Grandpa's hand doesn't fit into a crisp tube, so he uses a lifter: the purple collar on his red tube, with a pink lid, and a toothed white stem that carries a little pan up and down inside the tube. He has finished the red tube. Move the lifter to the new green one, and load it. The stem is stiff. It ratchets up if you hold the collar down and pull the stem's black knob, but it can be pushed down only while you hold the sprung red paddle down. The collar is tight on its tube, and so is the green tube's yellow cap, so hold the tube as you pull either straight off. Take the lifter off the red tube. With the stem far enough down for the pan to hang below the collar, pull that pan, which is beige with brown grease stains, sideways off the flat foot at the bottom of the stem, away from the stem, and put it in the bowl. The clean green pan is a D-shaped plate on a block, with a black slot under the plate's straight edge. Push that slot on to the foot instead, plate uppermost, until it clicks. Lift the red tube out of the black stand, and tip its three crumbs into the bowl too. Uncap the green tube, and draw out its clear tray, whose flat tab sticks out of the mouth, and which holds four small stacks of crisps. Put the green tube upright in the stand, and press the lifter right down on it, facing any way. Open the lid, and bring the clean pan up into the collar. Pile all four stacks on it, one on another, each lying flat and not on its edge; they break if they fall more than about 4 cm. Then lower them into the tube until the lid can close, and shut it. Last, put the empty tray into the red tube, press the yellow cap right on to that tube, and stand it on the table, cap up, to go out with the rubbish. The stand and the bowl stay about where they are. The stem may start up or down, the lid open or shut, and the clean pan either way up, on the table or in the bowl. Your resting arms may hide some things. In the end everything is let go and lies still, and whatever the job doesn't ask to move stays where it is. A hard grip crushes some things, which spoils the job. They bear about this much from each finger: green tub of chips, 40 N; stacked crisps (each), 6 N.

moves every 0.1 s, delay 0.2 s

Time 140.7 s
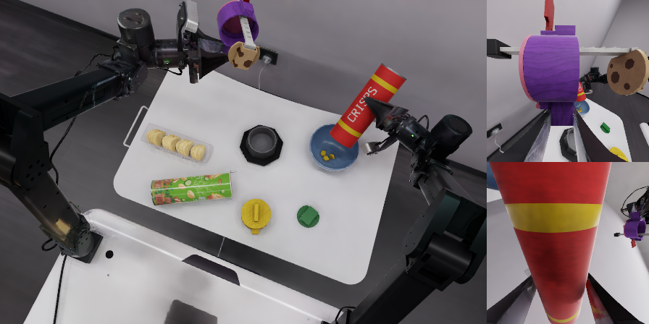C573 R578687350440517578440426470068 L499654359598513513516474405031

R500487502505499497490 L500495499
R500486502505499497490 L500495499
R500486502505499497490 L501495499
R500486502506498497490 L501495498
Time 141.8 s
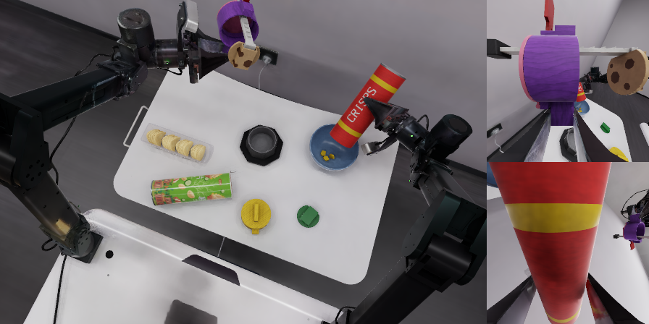C573 R578687350440518578438428469068 L499654359598513513516474405031

R499487501506498498490 L501496498
R499486501505498498490 L500496499
R499488501505498498490 L500496499
R499488501505498498490 L500496498
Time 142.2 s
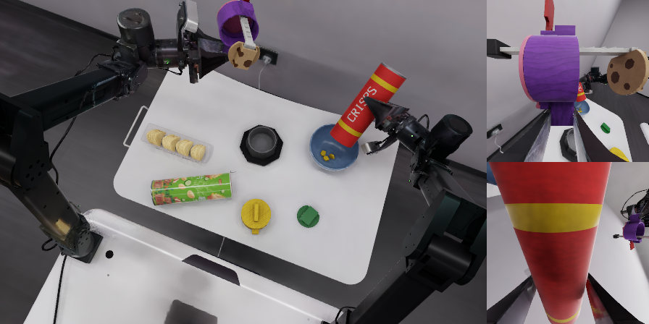C573 R578686350440517578438428469068 L499654359598513513516474405031

R499487501505498498490 L501496498
R499487501505498498490 L500496499
R499487501505498498490 L500496499
R499487501505498498490 L500496499
R499487501505498498490 L501496498
R499488501505498498490 L501496498
R500491501503499498490 L500496499
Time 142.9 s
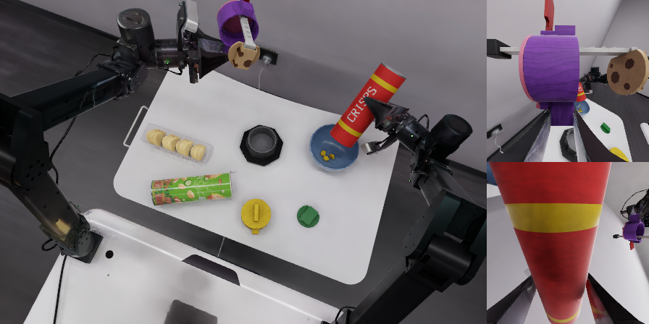C573 R578686350440517578438428468068 L499654359598513513516474405031

R500496501 L500496499
L500497498
L500497498
L500496498
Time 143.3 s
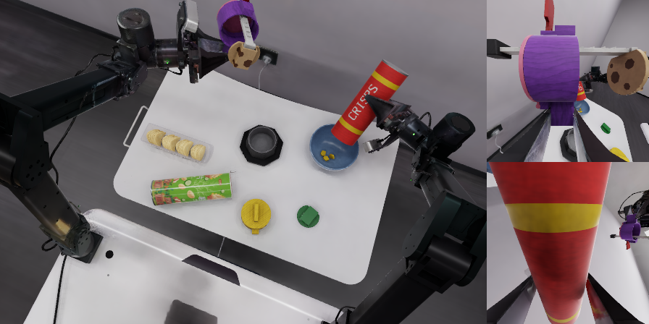C573 R578684350440515578437430465068 L499654359598513513516475405031

L500497499
L500497499
L500496498
R493486501499500503490 L500497498
R486473503496500506490 L500497499
R486474503496500506490 L500497499
R479489506492501509490 L500497498
R471502508489501513490 L500497498
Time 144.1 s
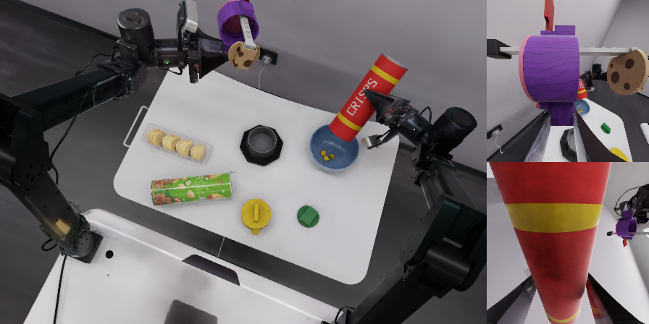C573 R574676351438514577440428465068 L499654359598513513516475405031

R473504507490501512490 L500496499
R473503507491501512490 L500497499
R472503509490502512490 L500497498
R473504509491502511490 L500497498
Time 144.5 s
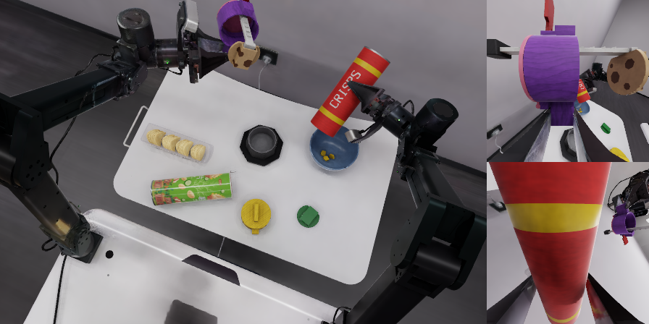C573 R564675353436515575450418473068 L499654359598513513516475405031

R469505509491501512490 L500497499
R470508510490502513490 L500497499
R472509510490502512490 L500496498
R470512510489502512490 L500497498
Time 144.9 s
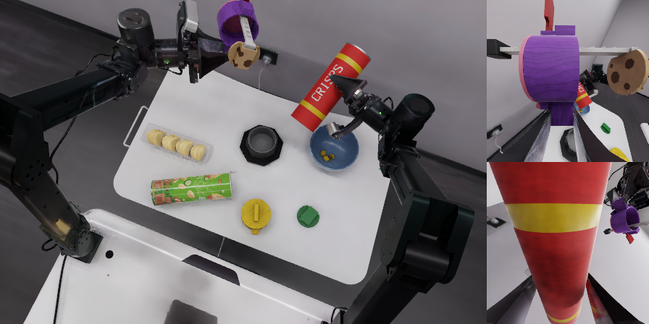C573 R552675357434514574462409483068 L499654359598513513516475405031

R470512511488503513490 L500497499
R472511511489503512490 L500497499
R471511511490502512490 L500496498
R470511512490503512490 L500497498
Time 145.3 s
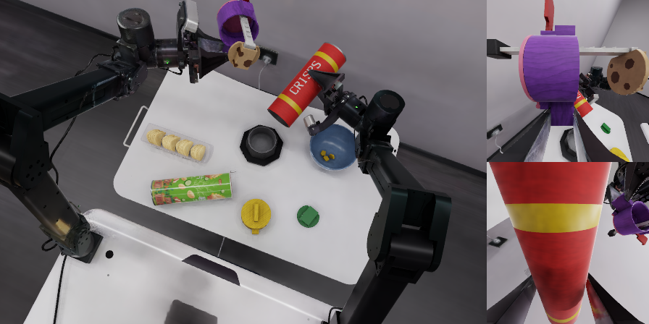C573 R540678360433514573475403496068 L499654359598513513516475405031

R472511510490502511490 L500497499
R471510510490502512490 L500497499
R471511512489503513490 L500497498
R473511511490503512490 L500497498
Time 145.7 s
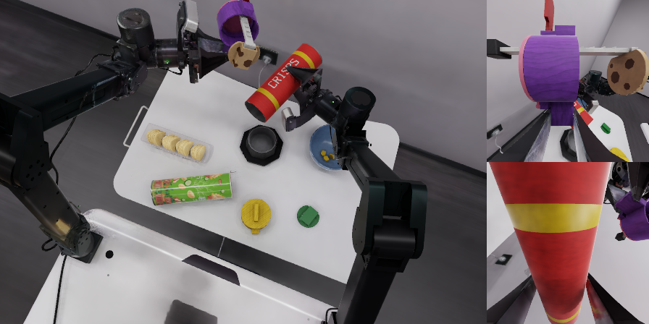C573 R528680364432513572489401508068 L499654359598513513516475405031

R471511510489502512490 L500497499
R471511511489503513490 L500497499
R475511509490503511490 L500496498
R473512508489503512490 L500497498
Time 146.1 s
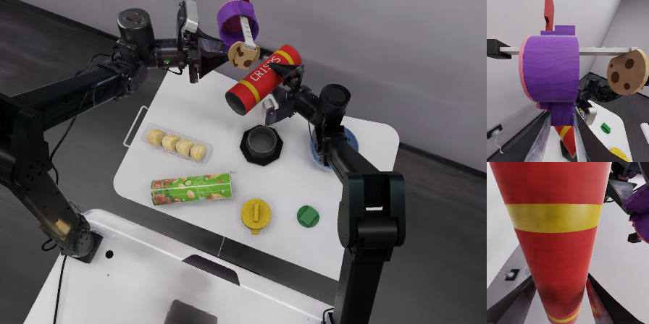C573 R516683368431513571503402520068 L499654359598513513516475405031

R471511510488503514490 L500497499
R477510508491503511490 L500497499
R475511507490502512490 L500496499
R473511510488503514490 L500497498
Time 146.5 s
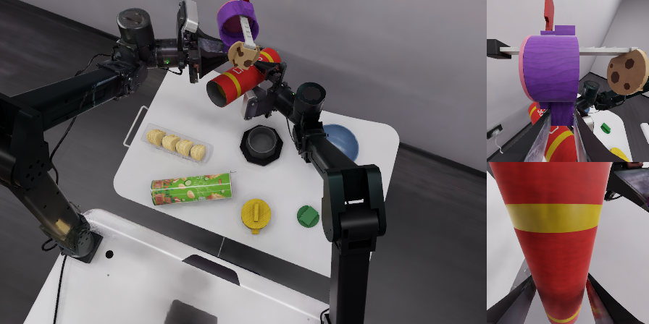C573 R505687371431512571517407533068 L499654359598513513516475405031

R479509507491503511490 L500497498
R476511505489502512490 L500497499
R474511508487503514490 L500497499
R469513509485503516490 L500496499
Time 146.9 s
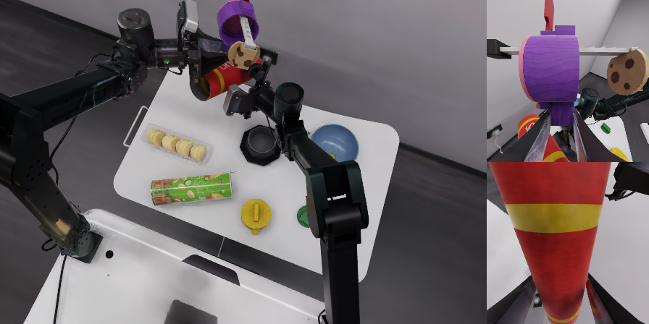C573 R495690373430511570530415543068 L499654359598513513516475405031

R466515506484502517490 L500497498
R469515505484503518490 L500497498
R474513506484503518490 L500497499
R475512505484503517490 L500497499
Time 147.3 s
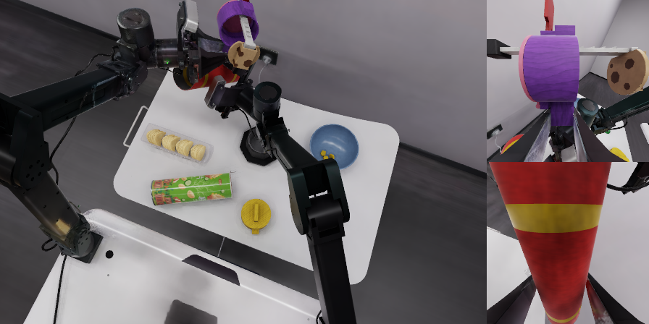C573 R483693376429510570546430555068 L499654359598513513516475405031

R476511504484503517490 L500497498
R477511503484503517490 L500497498
R478511502484503518490 L500497499
R481511501484503518490 L500496499
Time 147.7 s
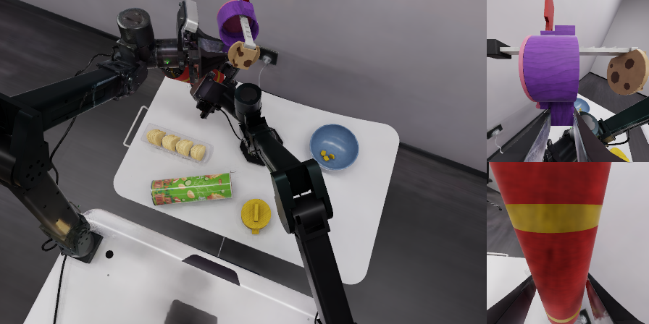C573 R473697377429508570559452565068 L499654359598513513516475405031

R482510500484502517490 L500497498
R483509500484502517490 L500497499
R484509499485502517490 L500497499
R489515500488502513490 L500497498
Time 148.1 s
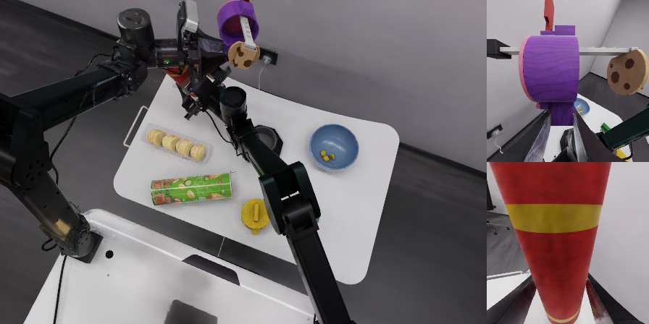C573 R465700377429506570568479571068 L499654359598513513516475405031

R494519500492502509490 L500497498
R499518501495502506490 L500497499
R500510502498502504490 L500497499
R500506502500502502490 L500497499
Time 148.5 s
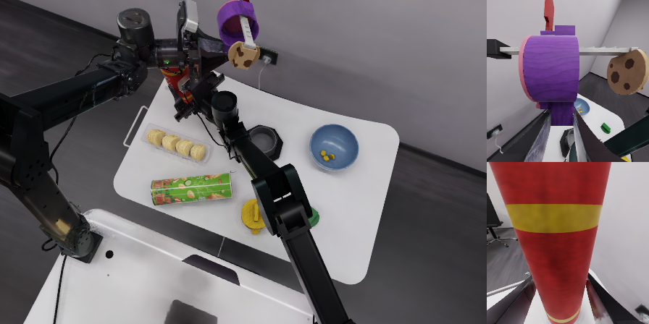C573 R460705377429507570570498571068 L499654359598513513516475405031

R500506501 L500497498
R501509501 L500497498
R501511501 L500497499
R501510501 L500497499
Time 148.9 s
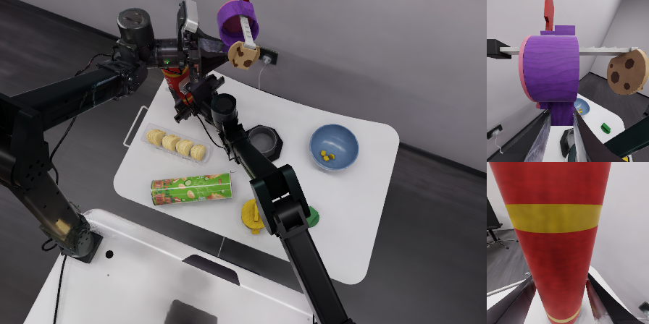C573 R460708377429506570571500571068 L499654359598513513516475405031

R502508501 L500497499
R502505501 L500497499
R502503501 L500497499
R502502501 L500497499
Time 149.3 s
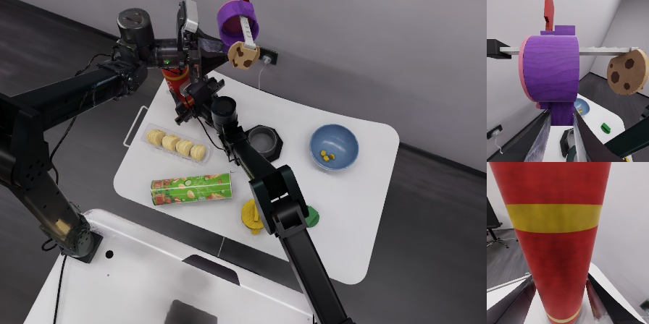C573 R460711377429507570571500571068 L499654359598513513516475405031

R501502501 L500498499
R502502501 L500498499
R502502501 L500498499
R502502501 L500498499
R502502501
R501503501
R501503501
hold
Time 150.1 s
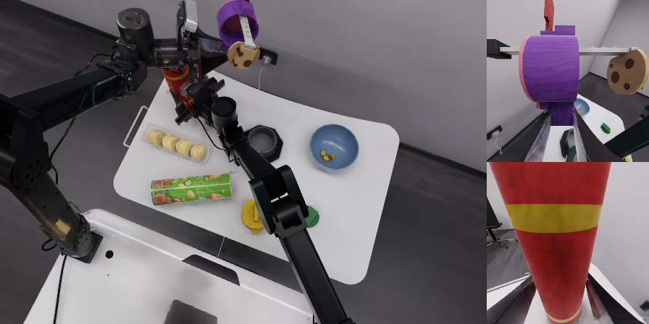C573 R460711377430506571571500571068 L499653359598512513516475404031

hold
hold
R501501500500500501520
R501501500500500500520
R500501500499500500516
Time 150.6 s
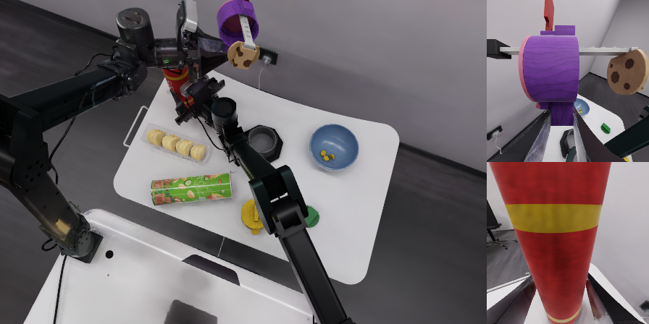C573 R460711377430505571571500570069 L499653359598512513516475404031

R501502500
R501502500
R500502500
hold
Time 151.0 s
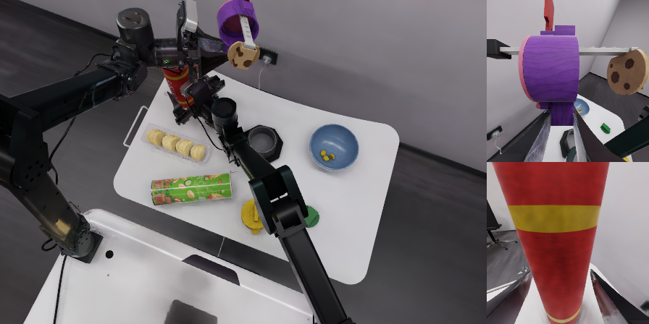C573 R460711377430505571571501570087 L499653359598512513515475404031

hold
hold
R501502500
hold
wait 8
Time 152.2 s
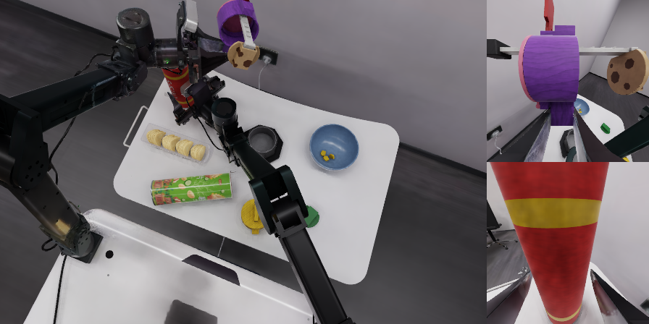C573 R460711377430506571571501570087 L499653359598512513515475404031

R510499489
R521499479
R516492485
R516484486504500502500
R519486478503500502500
R515488483503500502500
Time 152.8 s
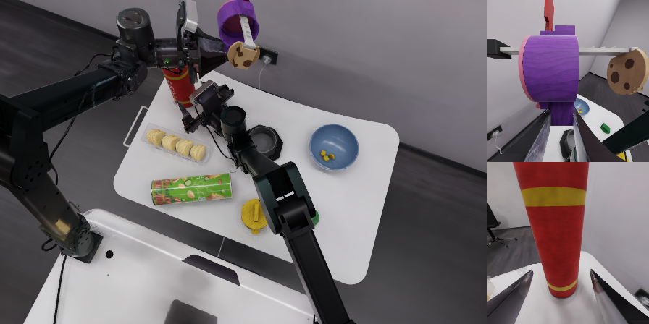C573 R467714371431508572572502569087 L499653359598512513515475404031

R515479487502503503495
R517472485499505504495
R520466485499507505500
R520464486499509506489
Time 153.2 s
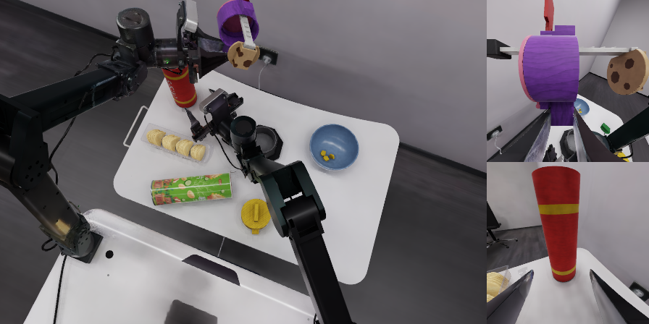C573 R474710364432508573574504568084 L499653359598512513515475404031

R520467485498510506490
R519467485497510506495
R510477490499506504500
R509477490498506504500
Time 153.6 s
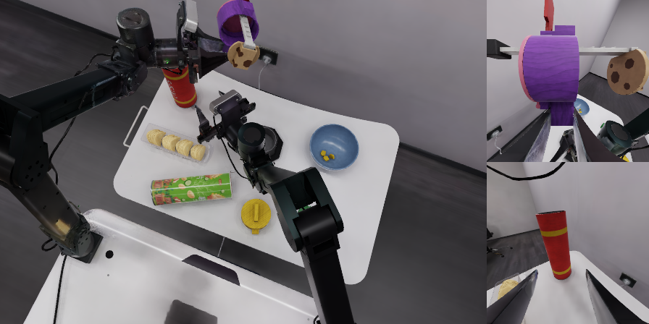C573 R482698358441507580580511558073 L499653359598512513515475404031

R511476485496507504500
R513467484496509505500
R508477490498506504500
R508482490496507504490
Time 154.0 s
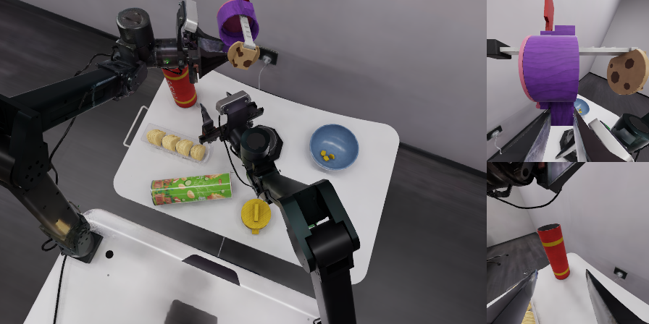C573 R488688353448507585585517550073 L499653359598512513515475404031

R510480486494508504490
R511468484495509505494
R507477490497506503500
R507483490496506503489
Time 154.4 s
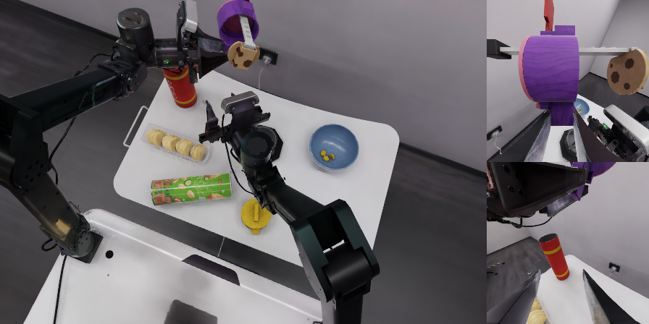C573 R492679348457509590588524541063 L499653359598512513515475404031

R509480487494507503489
R510468485495509504494
R507478491497506503500
R507483491495506502500
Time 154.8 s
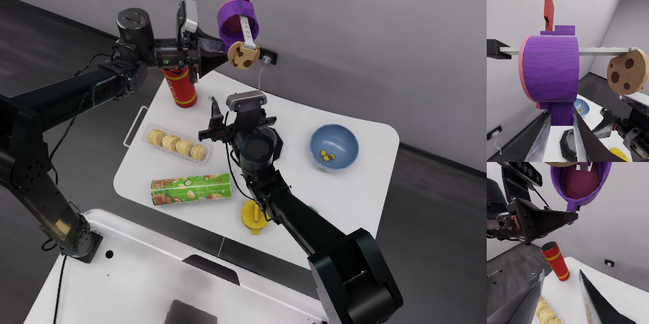C573 R496668343464511593590529531052 L499653359598512513515475404031

R510480490494506502500
R511467488495508503500
R507477493497505502500
R507481493496505501500
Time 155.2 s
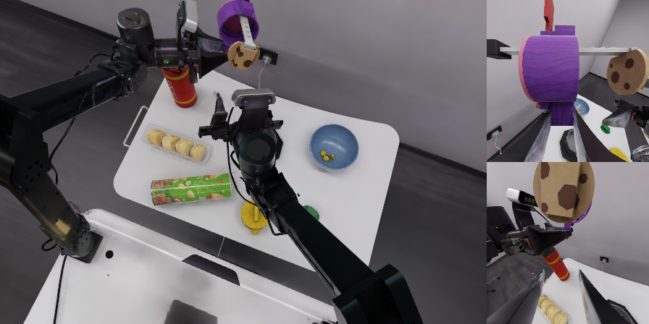C573 R500659339472515595592534522052 L499653359598512513515475404031

R509477492495505502500
R511468491496506503500
R508477494497505502500
R506486495497504500500
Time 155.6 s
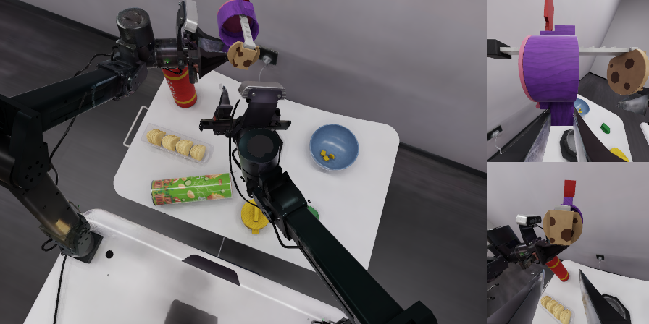C573 R503649336478518596592537514052 L499653359598512513515475404031

R505488496497503500500
R506483496498503501500
R505485497
R504490497498502500500
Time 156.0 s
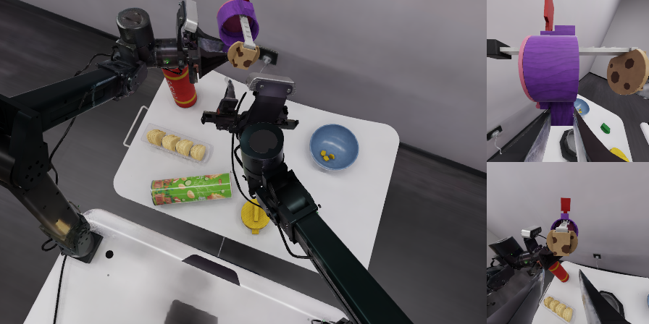C573 R506642334483521596592539508052 L499653359598512513515475404031

R503492498
R502492499
R502492499499501501500
R502492499
